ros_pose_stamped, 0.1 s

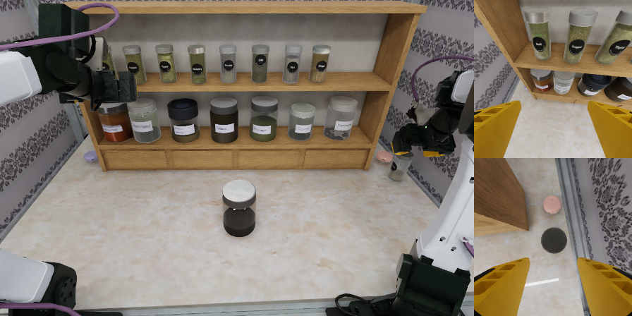R 379 -498 119, 47 -8 -88, -17 -99 0, 67. L 373 283 307, 87 9 -48, 9 -100 -1, 92. Camera -229 12 530, 82 -3 -57, -4 -100 0
right_pose: {position: {x: 0.3794, y: -0.4975, z: 0.1189}, orientation: {x: 0.966, y: -0.082, z: 0.245, w: 0.020}}
right_gripper: {position: 0.0668}
left_pose: {position: {x: 0.3731, y: 0.2830, z: 0.3067}, orientation: {x: -0.859, y: -0.038, z: -0.509, w: 0.029}}
left_gripper: {position: 0.0922}

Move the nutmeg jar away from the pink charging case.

right_pose: {position: {x: 0.3904, y: -0.5025, z: 0.1131}, orientation: {x: 0.962, y: -0.081, z: 0.261, w: 0.029}}
right_gripper: {position: 0.0663}
left_pose: {position: {x: 0.3731, y: 0.2831, z: 0.3066}, orientation: {x: -0.860, y: -0.038, z: -0.508, w: 0.029}}
left_gripper: {position: 0.0930}
